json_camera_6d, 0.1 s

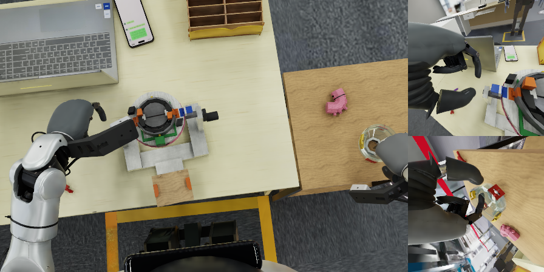R 447 63 1187, 21 6 98, -26 -96 11, 24, tips 67 96 114, 66 121 143, 46 91 76, 21 106 83, 1 113 79. L -217 -22 1038, 33 15 93, 18 96 -22, 24, tips 59 -110 98, 56 -134 123, 32 -104 59, 13 -114 66, -8 -116 61. Camera 1233, 0 -20 -98
{"right": {"position": [0.447, 0.063, 1.187], "rotation": [-0.942, 0.278, 0.187, -0.261, -0.959, 0.111], "gripper": 0.024, "thumb": [0.067, 0.096, 0.114], "index": [0.066, 0.121, 0.143], "middle": [0.046, 0.091, 0.076], "ring": [0.021, 0.106, 0.083], "little": [0.001, 0.113, 0.079]}, "left": {"position": [-0.217, -0.022, 1.038], "rotation": [0.925, -0.246, -0.288, 0.184, 0.957, -0.225], "gripper": 0.024, "thumb": [0.059, -0.110, 0.098], "index": [0.056, -0.134, 0.123], "middle": [0.032, -0.104, 0.059], "ring": [0.013, -0.114, 0.066], "little": [-0.008, -0.116, 0.061]}}

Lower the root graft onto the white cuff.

{"right": {"position": [0.447, 0.063, 1.192], "rotation": [-0.943, 0.280, 0.180, -0.262, -0.958, 0.114], "gripper": 0.015, "thumb": [0.065, 0.099, 0.109], "index": [0.064, 0.117, 0.141], "middle": [0.046, 0.091, 0.076], "ring": [0.021, 0.106, 0.083], "little": [0.001, 0.113, 0.079]}, "left": {"position": [-0.217, -0.022, 1.038], "rotation": [0.925, -0.247, -0.290, 0.185, 0.957, -0.225], "gripper": 0.028, "thumb": [0.059, -0.110, 0.098], "index": [0.056, -0.133, 0.123], "middle": [0.032, -0.104, 0.059], "ring": [0.013, -0.114, 0.066], "little": [-0.008, -0.116, 0.061]}}
